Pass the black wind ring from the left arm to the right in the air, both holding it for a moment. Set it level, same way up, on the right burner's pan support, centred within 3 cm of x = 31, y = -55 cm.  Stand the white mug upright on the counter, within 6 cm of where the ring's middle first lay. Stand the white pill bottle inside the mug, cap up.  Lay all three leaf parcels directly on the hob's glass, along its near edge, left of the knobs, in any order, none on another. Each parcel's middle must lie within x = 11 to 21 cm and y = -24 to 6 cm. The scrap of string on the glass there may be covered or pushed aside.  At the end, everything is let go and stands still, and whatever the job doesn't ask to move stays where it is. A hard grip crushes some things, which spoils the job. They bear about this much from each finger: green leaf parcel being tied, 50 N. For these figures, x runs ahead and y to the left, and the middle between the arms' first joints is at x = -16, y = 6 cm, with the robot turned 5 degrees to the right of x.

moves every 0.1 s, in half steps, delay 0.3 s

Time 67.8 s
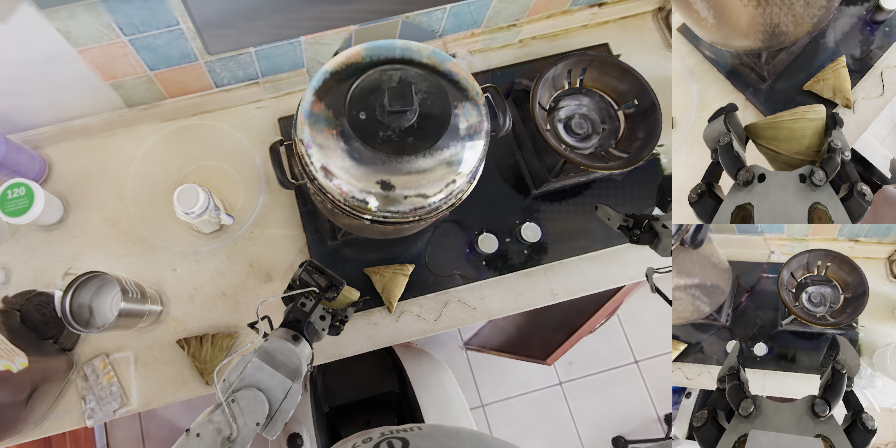C576 R616666304473557577594500533104e626660183 L501698272540561568584505446104e425664168

L575496494500514500490e551526518
L573498493500512500490
L575500494502512501490
L575500494501512502490
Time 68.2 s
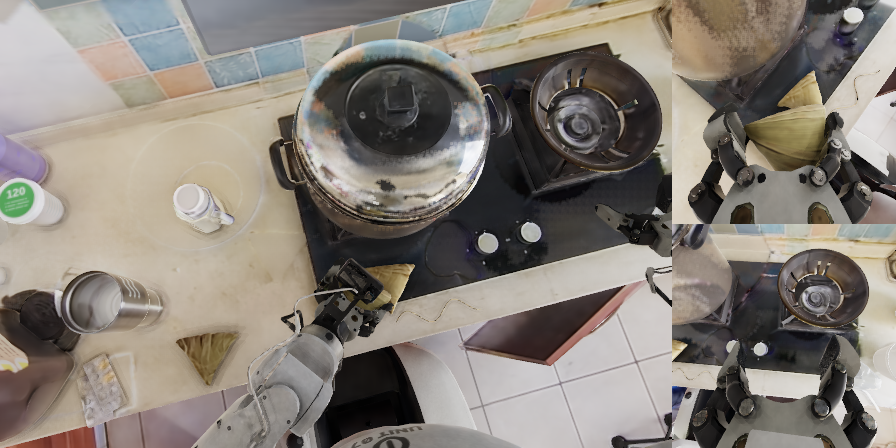C576 R616666304473557577594500533104e626660183 L516697271546560565578506438104e432669173

L576502496499512502490
L575502500500512500490
L573508508502512501490e558512524
L571510513501512502490e561512525
